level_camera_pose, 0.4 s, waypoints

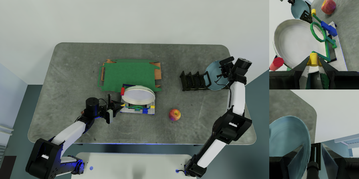R 591 768 530, 42 58 70, 76 -64 7, 35. L -57 832 310, 84 35 41, -4 80 -60, 16. Camera 959, 1 90 44, 100 -2 0
R648692382542558570576436507035 L486708328584535541496580440016

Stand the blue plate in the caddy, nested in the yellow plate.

R649694383540559570577437509031 L486708328584535541496580440000
